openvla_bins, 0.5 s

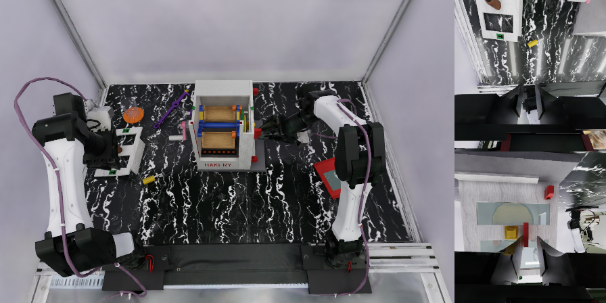R 121 -61 991, -71 41 57, 7 85 -52, 28. L -323 36 818, 11 17 98, 99 -8 -9, 26. Camera 959, -1 -52 -86

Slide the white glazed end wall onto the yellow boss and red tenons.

145 138 123 146 123 97 110 128 128 128 128 128 128 76
